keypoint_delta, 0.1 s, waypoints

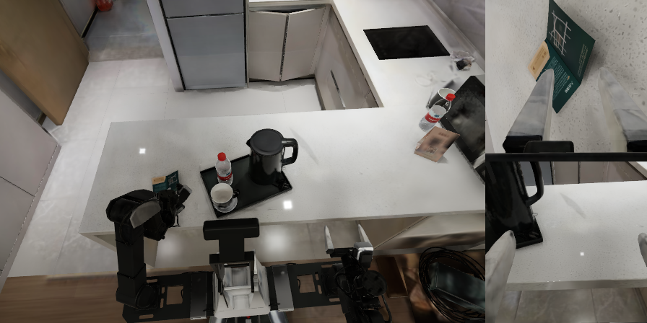R 298 794 251, -6 2 100, 100 4 6, 101. L -315 960 460, -14 56 81, 63 69 -37, 41. Camera 1022, -2 84 54, 100 2 0

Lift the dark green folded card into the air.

L500520520497497502503503498
